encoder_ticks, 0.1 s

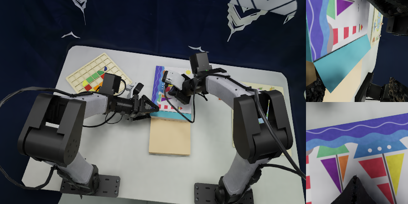R joints 17 111 68 -28 -31 -55, 365 -32 48, 13 57 -81, 97 -23 0, 0. L joints -8 99 39 -7 64 -26, 268 38 76, 4 -92 -40, 3 -40 92, 71. Camera -13 22 793, 41 2 -91, 8 -100 1
2238,3308,2818,1734,1698,1421,0,1959,3173,2494,1964,2775,1755,71

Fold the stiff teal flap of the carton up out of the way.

2237,3324,2815,1727,1714,1421,0,1956,3174,2503,1975,2807,1762,70
